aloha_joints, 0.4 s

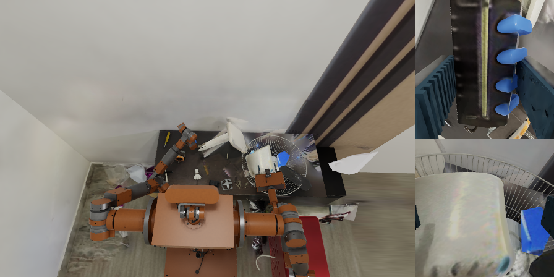R joints 68 -71 -83 -118 12 30 -8, 384 -402 150, 93 -3 -37, 9 -96 28, 88. L joints -119 -111 127 -82 6 104 19, 556 86 141, 26 -4 -97, -83 -53 -20, 39. Camera -107 -49 1444, 46 1 -89, 3 -100 0
[-2.085, -1.942, 2.211, -1.424, 0.102, 1.820, 0.327, 0.44, 1.192, -1.233, -1.448, -2.062, 0.202, 0.515, -0.134, 1.00]

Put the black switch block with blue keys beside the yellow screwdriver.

[-2.187, -1.947, 2.062, -1.234, 0.217, 1.795, -0.092, 0.00, 1.192, -1.233, -1.448, -2.062, 0.202, 0.515, -0.134, 1.00]
